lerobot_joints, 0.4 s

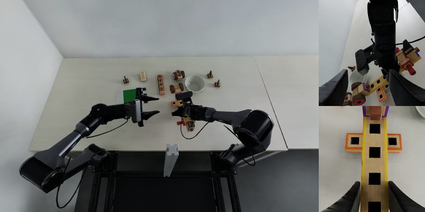R joints 50 90 -39 -46 24 71, 272 -111 89, 50 10 -86, 25 -97 4, 31. L joints -27 56 -31 92 -43 -33, 182 42 298, 31 -90 -29, -73 -4 -68, 51. Camera -170 16 934, 48 1 -88, 2 -100 0
{"right_j1.pos": 49.7, "right_j2.pos": 90.1, "right_j3.pos": -38.6, "right_j4.pos": -46.3, "right_j5.pos": 23.6, "right_j6.pos": 71.2, "right_grip.pos": 31, "left_j1.pos": -27.5, "left_j2.pos": 56.2, "left_j3.pos": -31.4, "left_j4.pos": 92.0, "left_j5.pos": -42.9, "left_j6.pos": -33.0, "left_grip.pos": 51}

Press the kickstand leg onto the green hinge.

{"right_j1.pos": 49.9, "right_j2.pos": 93.1, "right_j3.pos": -36.6, "right_j4.pos": -58.9, "right_j5.pos": 18.4, "right_j6.pos": 84.3, "right_grip.pos": 0, "left_j1.pos": -27.5, "left_j2.pos": 56.2, "left_j3.pos": -31.4, "left_j4.pos": 92.0, "left_j5.pos": -42.9, "left_j6.pos": -33.0, "left_grip.pos": 50}
